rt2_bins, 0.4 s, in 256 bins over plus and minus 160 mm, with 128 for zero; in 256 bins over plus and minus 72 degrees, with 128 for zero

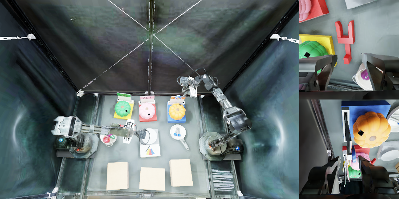R 327 -237 224, -5 51 -86, -100 0 5, 35. L 83 144 141, 33 5 -94, -93 18 -31, 41. Camera -227 4 1244, 44 0 -90, 1 -100 1

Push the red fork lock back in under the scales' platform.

0 128 128 128 128 128 128 114 146 153 106 118 141 182 96
